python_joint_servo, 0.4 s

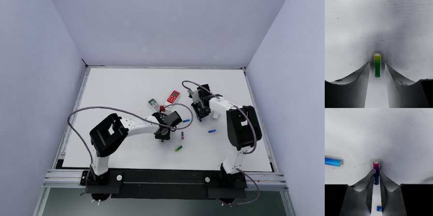R joints 15 107 65 -29 -5 -13, 354 -207 16, 30 16 -94, 47 -88 0, 9. L joints -57 110 70 -36 -15 -48, 223 8 16, 34 -3 -94, -11 -99 0, 26. Camera -148 0 962, 51 1 -86, 2 -100 0
right.servo_j([0.254, 1.873, 1.141, -0.506, -0.081, -0.220])
right.gripper.move(0.009)
left.servo_j([-0.992, 1.927, 1.228, -0.632, -0.262, -0.838])
left.gripper.move(0.026)

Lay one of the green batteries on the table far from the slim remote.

right.servo_j([0.224, 1.791, 1.228, -0.711, -0.101, -0.268])
right.gripper.move(0.000)
left.servo_j([-0.993, 1.925, 1.224, -0.625, -0.260, -0.838])
left.gripper.move(0.000)
